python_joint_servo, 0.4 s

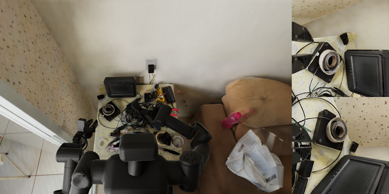R joints -44 -30 60 -111 -56 49 -8, 461 106 99, 40 68 -61, 86 -51 0, 11. L joints 35 19 33 -152 31 63 -11, 357 338 125, 80 -11 -59, -14 -99 0, 26. Camera -87 -43 1302, 48 2 -87, 3 -100 0
right.servo_j([-0.776, -0.528, 1.048, -1.933, -0.970, 0.864, -0.140])
right.gripper.move(0.011)
left.servo_j([0.616, 0.339, 0.570, -2.650, 0.540, 1.097, -0.193])
left.gripper.move(0.026)

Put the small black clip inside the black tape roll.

right.servo_j([-0.797, -0.355, 1.081, -1.766, -0.825, 0.812, -0.036])
right.gripper.move(0.000)
left.gripper.move(0.027)
